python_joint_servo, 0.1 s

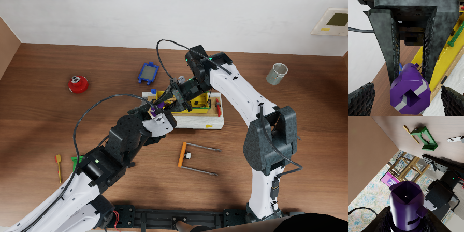R joints 27 119 104 -68 -65 52, 308 74 224, -35 84 -42, -53 -55 -65, 28. L joints -37 50 35 -9 -13 40, 279 86 240, 85 -35 -39, -52 -55 -66, 61. Camera -32 33 836, 45 0 -89, 3 -100 2
right.servo_j([0.465, 2.071, 1.824, -1.193, -1.137, 0.914])
right.gripper.move(0.028)
left.servo_j([-0.648, 0.877, 0.617, -0.154, -0.229, 0.699])
left.gripper.move(0.061)

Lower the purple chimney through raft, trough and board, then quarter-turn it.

right.gripper.move(0.000)
left.servo_j([-0.644, 0.880, 0.612, -0.156, -0.222, 0.694])
left.gripper.move(0.062)
